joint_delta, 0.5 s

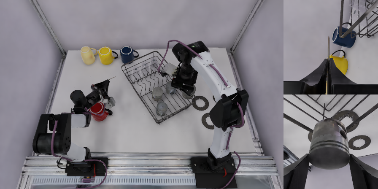R joints 23 111 113 -92 0 -48, 318 -196 199, 2 1 -100, 95 -33 1, 59. L joints 1 87 21 65 46 69, 376 207 176, 70 -72 -1, -28 -26 -92, 2. Camera -156 7 954, 51 3 -86, 0 -100 -3

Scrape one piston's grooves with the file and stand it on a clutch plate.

R419534534481498712459 L500502500509500500498
